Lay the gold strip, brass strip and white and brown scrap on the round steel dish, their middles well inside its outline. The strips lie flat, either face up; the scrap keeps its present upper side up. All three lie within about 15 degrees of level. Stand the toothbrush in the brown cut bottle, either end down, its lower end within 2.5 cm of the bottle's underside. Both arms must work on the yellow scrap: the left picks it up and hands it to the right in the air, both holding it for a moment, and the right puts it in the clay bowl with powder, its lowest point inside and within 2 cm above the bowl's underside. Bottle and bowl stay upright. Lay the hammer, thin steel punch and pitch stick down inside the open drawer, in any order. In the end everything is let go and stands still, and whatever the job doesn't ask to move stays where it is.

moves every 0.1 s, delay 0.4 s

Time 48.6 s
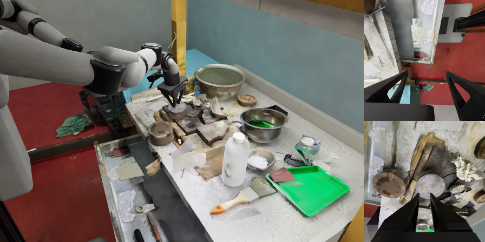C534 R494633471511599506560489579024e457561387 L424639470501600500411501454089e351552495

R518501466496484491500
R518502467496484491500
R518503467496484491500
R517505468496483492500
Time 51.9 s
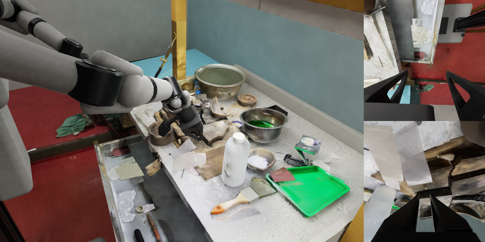C534 R516646436543590506486500599024e460555363 L424639470501600500411501454089e351552495

R503505501
R502502501
R501502501
R501502501
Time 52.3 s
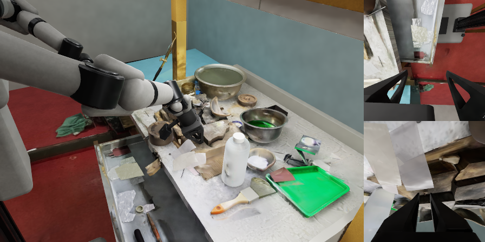C534 R517649436543590506486500599024e461557364 L424639470501600500411501454089e351552495

R501502501
R501502501
R501502501
R501502501
R501502501
R501502501
hold
R500502500
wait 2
R500501501501500500495
R500502501501500500495
R500502500500500500492
R499500499500500500492
R499500500500500501493
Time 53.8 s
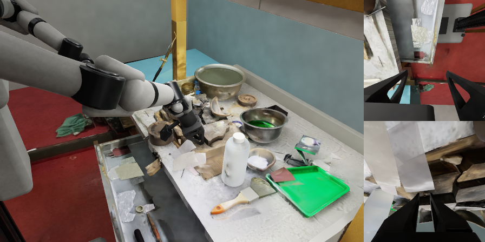C534 R517650436543590506485501599023e461558365 L424639470501600500411501454089e351552495

R500500499500501500495
R500500498500501500495
R500500498500501501495
R501500498500501500495
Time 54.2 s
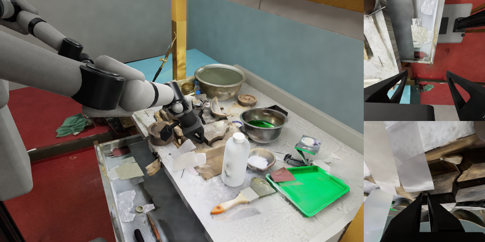C534 R517650436544590506485500599012e461558365 L424639470501600500411501454089e351552495

R500500499500501500506
hold
hold
hold
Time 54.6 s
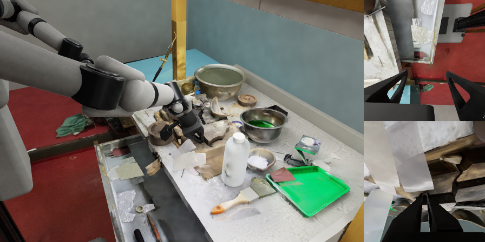C534 R517650436544590506485500599010e461558365 L424639470501600500411501454089e351552495

R499497500
R499494500
R499488499
R499482497
R499470500
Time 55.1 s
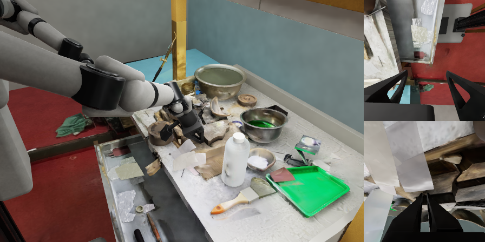C534 R517650437544590507485500599010e461558365 L424639470501600500411501454089e351552495

R498462502500500497500
R491457514500500496500
R486456524500500496500
R483469531500500496500
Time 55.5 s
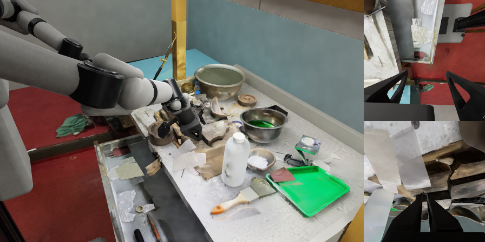C534 R515646437542590507486499599010e460555363 L424639470501600500411501454089e351552495

R483483536501499497500
R482489539501499498500
R489493524
R490495523501500498500
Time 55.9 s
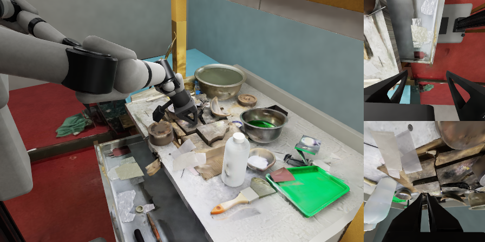C534 R511632442546589506487500599010e459548363 L424639470501600500411501454089e351552495

R491496526
R486496535500500497500
R487495527
R489497525
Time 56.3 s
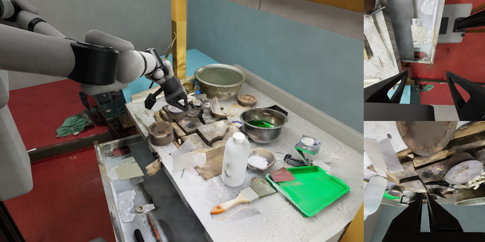C534 R504628455548587508486499599010e459549371 L424639470501600500411501454089e351552495

R493499525500500497500
R490499530501500497500
R487498527
R493502519
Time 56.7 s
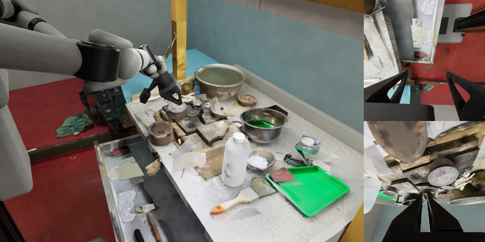C534 R499628465549587508485499599010e458551378 L424639470501600500411501454089e351552495

R499505512500500497500
R500508508
R498506508
R498504508
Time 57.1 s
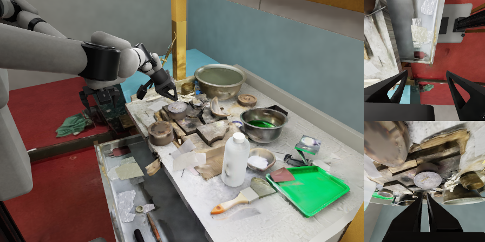C534 R494629474550586509485498599010e456554385 L424639470501600500411501454089e351552495

R500503506
R501504503
R501504502
R502505501
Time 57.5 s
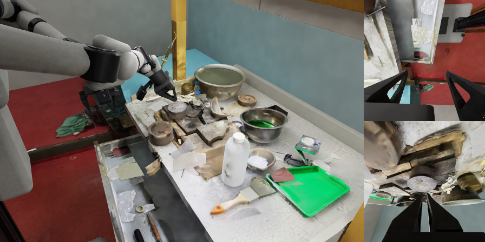C534 R494632478551585509486498599010e455557388 L424639470501600500411501454089e351552495

R502504500
R502501501
R502499501
R502498502
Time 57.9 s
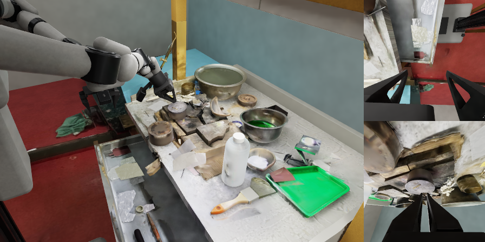C534 R493634478551585509486498599010e455558390 L424639470501600500411501454089e351552495

R502498502
R502498501
R502498501
hold
hold
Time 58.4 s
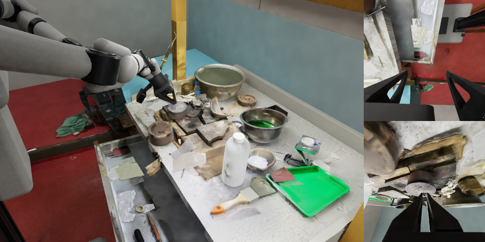C534 R493635478552585508486499599010e454559390 L424639470501600500411501454089e351552495

hold
hold
R500501501
R501502501
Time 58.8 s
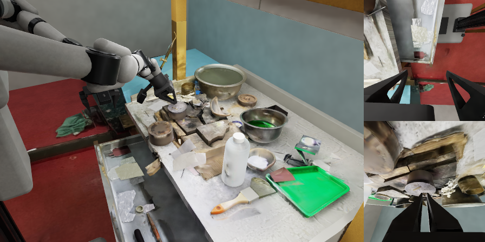C534 R494635478552585509486499599010e454559390 L424639470501600500411501454089e351552495

R500503501
R501504501
R500504500
R499503500
hold
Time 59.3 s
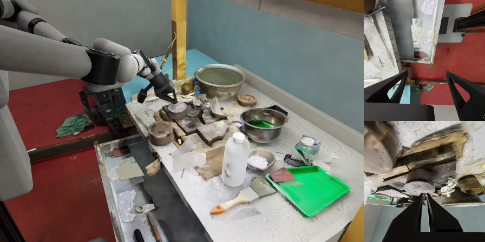C534 R494635479553584509486499599010e454559390 L424639470501600500411501454089e351552495

hold
hold
hold
hold
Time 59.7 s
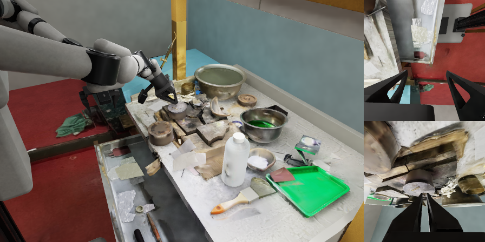C534 R494636479553584509486498599010e454559391 L424639470501600500411501454089e351552495

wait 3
R500499500500500500514 L500500500500500500460
R500500500500500500513 L500500500500500500460
R500500500500500500509 L500500500500500500460
L500500500500500500460
L500500500500500500460
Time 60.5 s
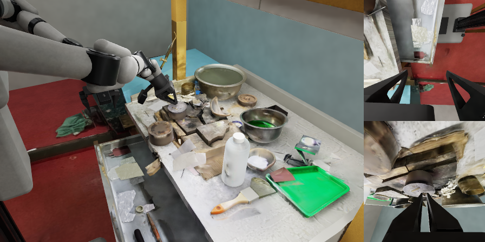C534 R494636479553585509486499599012e454559391 L424639470501600500411501454082e351552495

L500500500500500500477
hold
hold
hold
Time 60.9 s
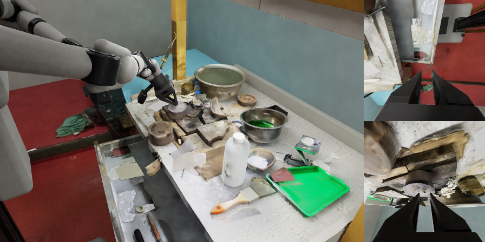C534 R494636479553585509486499599022e454559391 L424639470501600500411501454003e351552495

hold
R499497500
R499494499
R499490497
R498486497
R499481490500503501500 Le504490497
R499478483499505503500 Le505488497
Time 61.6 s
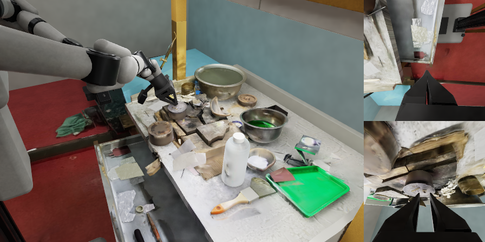C534 R494636479553585509486498599022e454559390 L424639470501600500411501454000e351552495

R501478474499507504500 L505497501
R503478467500508504500 L507496499
R503483468500507504500 L503499498
R504488466499507504500 L506497498502503501500
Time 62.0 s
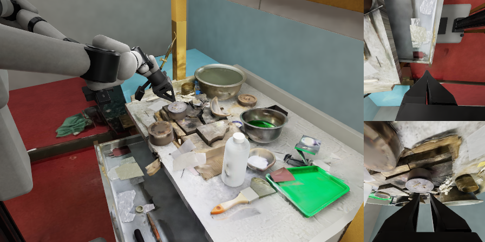C534 R492631478551585509485498599022e455556388 L423640470500600500412500453000e352551494

R502492462499508505500 L508495498503505502500e515488496
R502493463499508504500 L509495498503506502500e516486495
R504495461499508504500 L513492497504509502500
R502497459498508505500 L517490494505512503500
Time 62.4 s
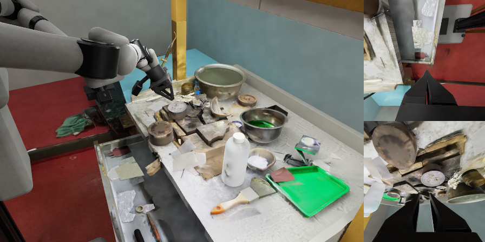C534 R491624466546588505494497600022e457549377 L426638470501600500411501455000e354549494

R502498460498507505500 L517491494505512503500
R503496460499508504500 L518490495506511502500
R501496459499508505500 L518490495506512503500
R500497462499507505500 L517491494506512503500
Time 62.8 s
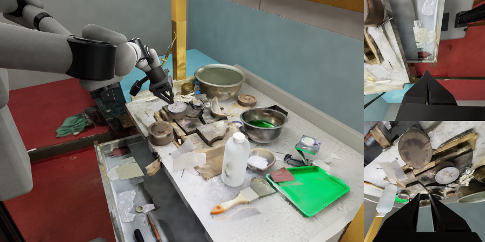C534 R491621453541591502503497600022e458545367 L432635468499600506406501466000e361547493

R501497462499507505500 L519491496507512503500
R498498460499507505500 L519493497507513504500
R499498462499507505500 L519493497506513503500
R498501462500507505500 L518495498506512503500
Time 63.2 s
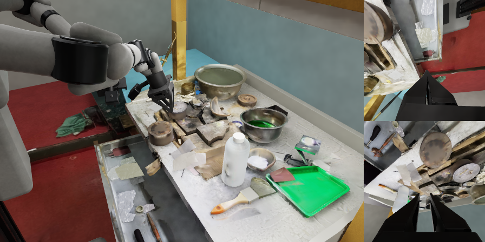C534 R492620438535593497512498599022e457541356 L440630465498599514402501482000e369544491

R496503462500507505500 L520496499507513504500
R494505463499507505500 L519496499507512504500
R494507465500507505500 L520497499507512503500
R492510466500507505500 L522498500507513503500
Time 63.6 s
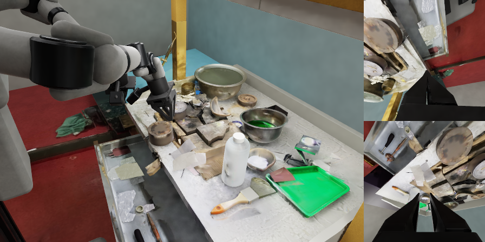C534 R492619425529595494520500598022e454538346 L449627463498598521400498499000e377542488

R492511466500507505500 L521499500506512503500
R490513468500507506500 L521500500506511504500
R488516468500507506500 L524499501507512503500e521492484
R487518469500507506500 L523499501507512502500e519491483
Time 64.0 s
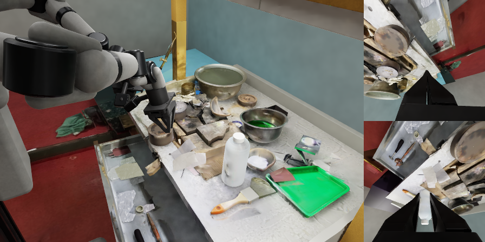C534 R490622411523597491528502596022e451536337 L458626462499595530402494517000e385542485

R487519469500507506500 L522500501507513502500
R488517469500508505500 L523503502507513503500
R487517470500507505500 L521504503506512503500
R487518470500507506500 L521504502506512503500
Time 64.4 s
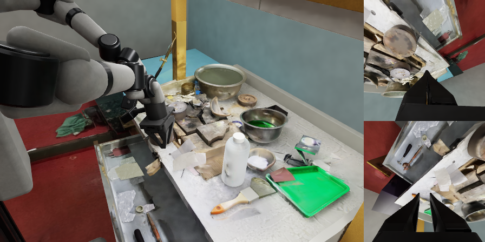C534 R487627400517598490535504594022e448536331 L466625462500593536405489530000e391542481

R487518470500507506500 L523504502507513503500
R487517471500507506500 L523503501506512503500e518497481
R486518470500507506500 L522503500506512503500e518497480
R486518469500508506500 L524502501507513503500
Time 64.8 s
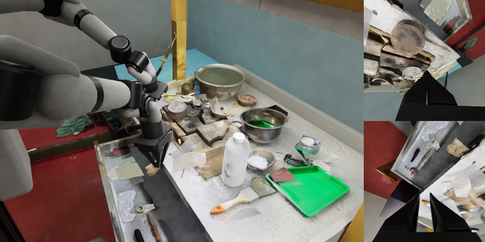C534 R483634389510599488542506590022e444537325 L476626462505590543412483545000e398543477

R487518470500508506500 L523502501506512502500
R487517470500507506500 L523505501505512502500
R488518468500507506500 L524506501506513503500
R488518468499508505500 L522505500506512503500
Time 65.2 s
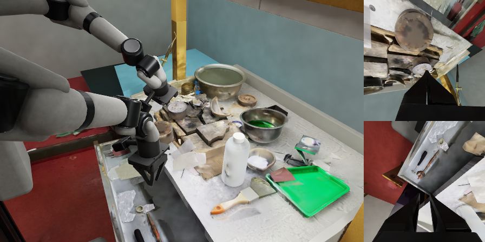C534 R479641378503599488549509587022e441537321 L486627462509586549422476558000e405544471

R488517469499508505500 L520508500505512502500
R488515473500507505500 L518510501504512502500
R490514475500506505500 L514511503504510503500
R491511480500505504500 L511508502503508502500
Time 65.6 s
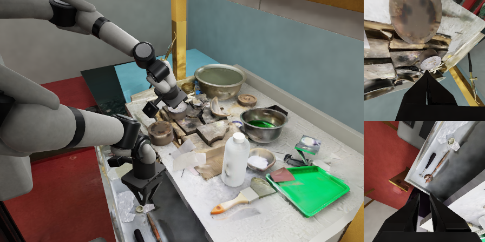C534 R474649365494599488556514582022e438538317 L496630463516582556435466568000e411548464

R492509485500505503500 L507508501502506501500
R493507487500504503500 L503509503501504501500
R494506489500503502500 L501509505501503501500
R495504491500503502500 L500507505
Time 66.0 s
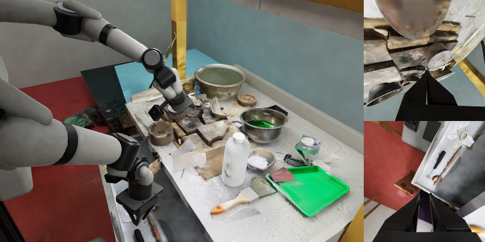C534 R471654357488599488560517578022e436539315 L502634464522579557446461574000e415552460

R495504492500503502500 L500505504
R496503492500503502500 L500505504502502501500
R496503493500503501500 L500504505502502501500
R496503493500503501500 L500504504501503501500
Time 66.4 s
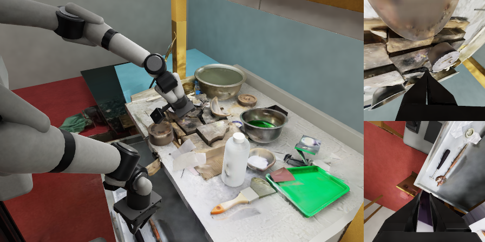C534 R470656354486598488562518577022e436540314 L503637465523579557448461576000e416554458

R496503493500503502500 L500504505
R496502493 L499502505
R497501496 L499500504
R498500498 L500499503
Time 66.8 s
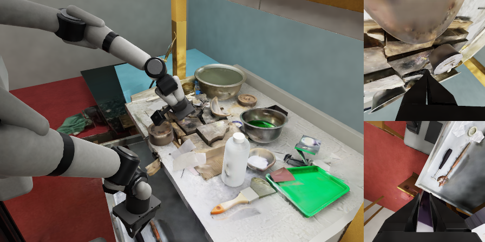C534 R470657352485598489563518576022e436540314 L504640465524578557449460576000e417556458

R498500498 L500498503
R498500498 L499498503
R498500498 L499498503
R498500498 L501497502
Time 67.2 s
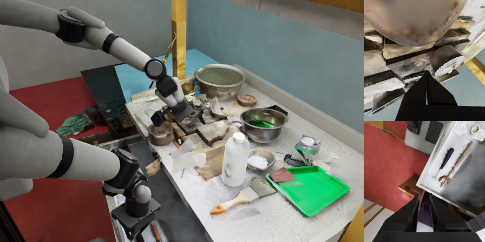C534 R469658350484598489563519575022e436540314 L504641466525578557450460577000e417557458

R498501498 L501498501
R499501499
hold
hold
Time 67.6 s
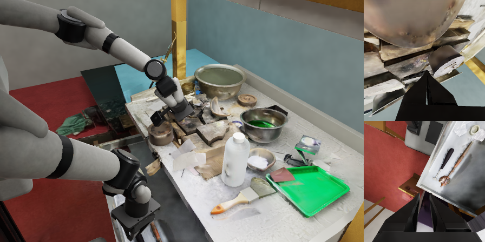C534 R469657350483598489564519574022e436540314 L504641467525578558451459577000e417556457

hold
hold
L498509503
L497517504
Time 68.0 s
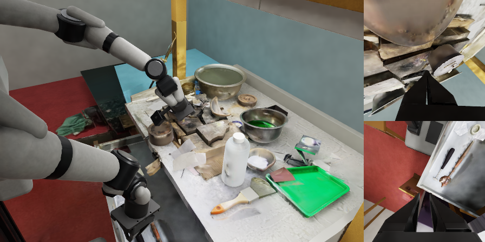C534 R469658350483598489564519574022e435540314 L504641467525578558451459577000e417556457

L497516504
L499512503
L501508502
L502505499
L502504494
L503501492
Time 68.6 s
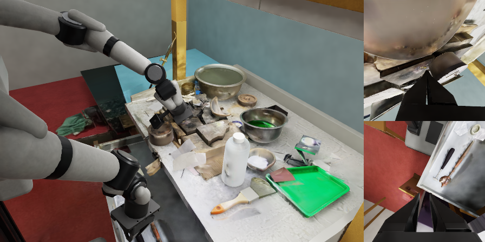C534 R469658350483598489564519574022e435540314 L502646468524579557451459577000e417558457

L503500492
L502500495
L502501497
L501497499
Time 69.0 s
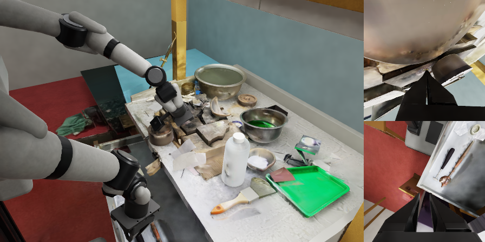C534 R469658350483598489564519574022e435540314 L503647466524579556451460577000e418559456

L500494500
L500494501
L501496500
L500498502
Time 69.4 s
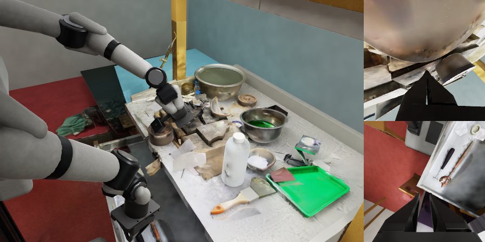C534 R469658350483598489564519574022e435540314 L504647464525578557452459577000e418560455

hold
hold
hold
hold
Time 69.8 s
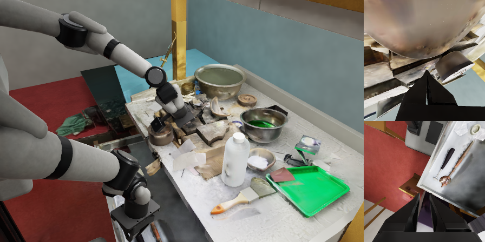C534 R469658350483598489564519574022e435540314 L504646464525578557452459577000e418559455

hold
hold
hold
hold
L500497499500499500515
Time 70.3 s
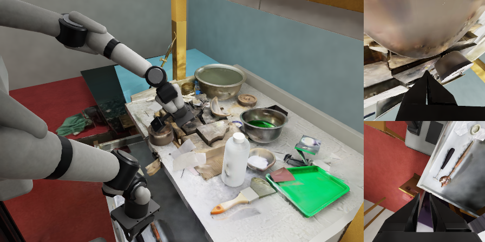C534 R469658350483598489564519574022e435540314 L504645464525578557451459577000e418559455

L500495498500499500515
L500490496498493496512
L500487496495487493500
L499486496494485492500
L498486498495485492500
L497488497494485492500
L497488496494485492500
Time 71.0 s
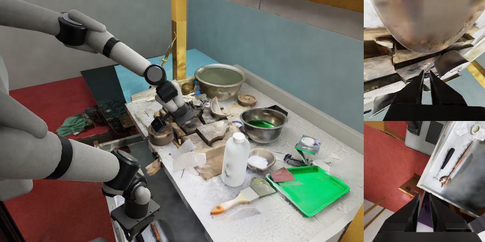C534 R469658350483598489564519574022e435540314 L504642462523579557442464573013e417558457

L496488496494485492500
L495489494494485492500
L495492495494485492500
L494495497495485492500
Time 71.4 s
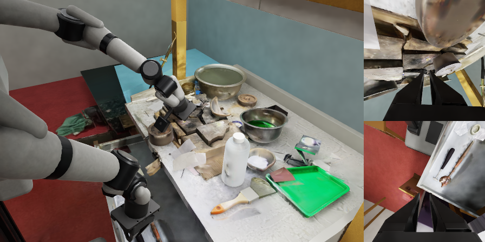C534 R469658350483598489564519574022e435540314 L503638460520581555425477562013e415556460

L496504502494484492500
L499512505494485493500
L499512504496491496500
L500511503498497499500
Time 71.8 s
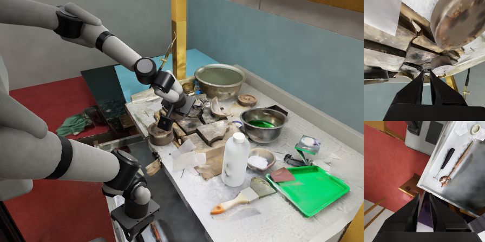C534 R469658350483598489564519574022e435540314 L501633458519583552410494543013e414556463

L503509504499499499500
L503509505499499498500
L502508502
L503506502500499499500
